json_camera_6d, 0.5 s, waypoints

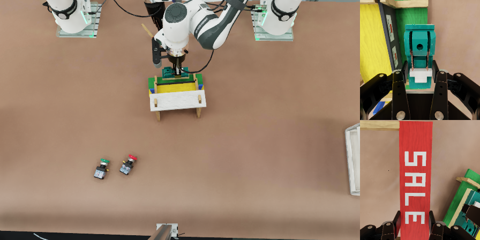R -73 -378 1057, 17 49 86, 50 71 -50, 46. L -12 -216 1061, 1 33 94, -7 -94 33, 45. Camera 1033, 0 -34 -94
{"right": {"position": [-0.073, -0.378, 1.057], "rotation": [0.849, -0.513, 0.128, 0.502, 0.706, -0.499], "gripper": 0.046}, "left": {"position": [-0.012, -0.216, 1.061], "rotation": [-0.998, 0.065, -0.013, -0.066, -0.940, 0.334], "gripper": 0.045}}

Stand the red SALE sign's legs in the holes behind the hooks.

{"right": {"position": [-0.111, -0.388, 1.006], "rotation": [0.818, -0.562, 0.125, 0.524, 0.637, -0.566], "gripper": 0.006}, "left": {"position": [-0.012, -0.216, 1.060], "rotation": [-0.997, 0.070, -0.014, -0.070, -0.941, 0.331], "gripper": 0.005}}
